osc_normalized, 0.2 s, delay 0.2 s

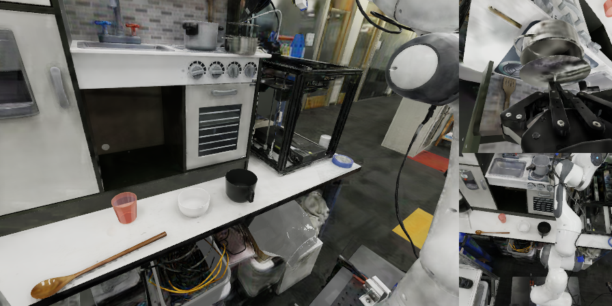R 736 -49 634, 64 33 -69, -47 88 0, 4. Camera 91 537 585, 66 -58 -48, -63 -77 8

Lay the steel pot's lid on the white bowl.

[-0.159, 0.027, 0.000, -0.008, -0.002, -0.309, 1.00]
